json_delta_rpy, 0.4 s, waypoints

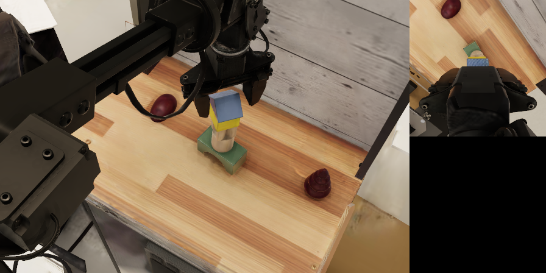R 302 -3 135, 1 0 -100, 75 -66 1, 46. Camera 8 -148 603, 44 26 -86, 51 -86 0

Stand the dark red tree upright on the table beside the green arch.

{"arm": {"position": {"x": -0.7, "y": -2.7, "z": 15.6}, "rotation": {"roll": -0.1, "pitch": -0.4, "yaw": 1.0}, "grip": 0.93}}
